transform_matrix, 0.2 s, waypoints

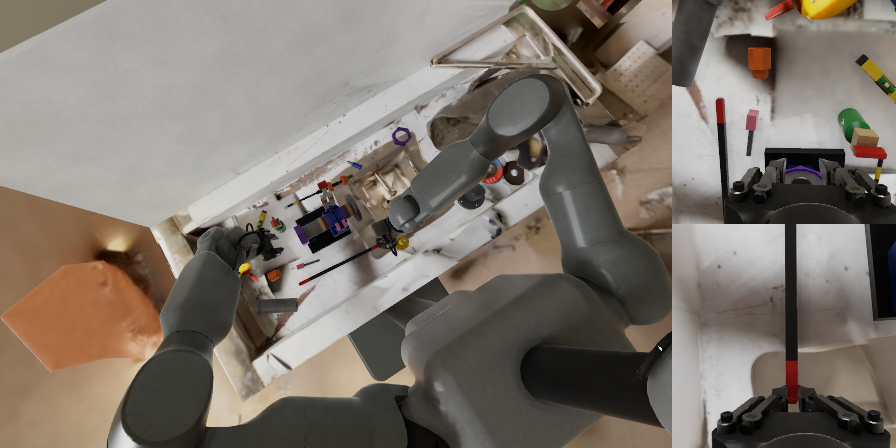R 285 -13 14, -11 18 -98, 99 -9 -12, 13. L 446 280 165, -1 -26 -97, 100 -4 0, 36. Camera 264 182 1069, 16 -9 -98, -52 -85 0
right matrix: 0.110 0.988 -0.107 0.285 0.979 -0.089 0.181 -0.013 0.170 -0.125 -0.978 0.014; gripper: 0.013
left matrix: 0.041 0.999 -0.011 0.446 0.965 -0.043 -0.260 0.280 -0.261 0.000 -0.965 0.165; gripper: 0.036

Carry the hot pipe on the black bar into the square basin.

right matrix: 0.105 0.989 -0.103 0.293 0.979 -0.085 0.183 -0.018 0.172 -0.121 -0.978 0.074; gripper: 0.000
left matrix: 0.040 0.999 -0.011 0.447 0.965 -0.041 -0.260 0.279 -0.260 0.000 -0.966 0.165; gripper: 0.035
